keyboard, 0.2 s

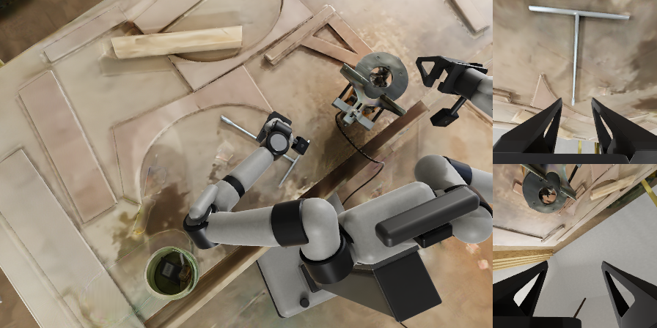R 446 877 420, -35 62 70, -90 -42 -7, 89. L 98 1276 365, -16 98 11, -48 2 -88, 49. Camera 1410, 2 98 21, 100 -2 0

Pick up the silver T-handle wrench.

R> x1 L> d1 f7 w2 k1 e1 j1
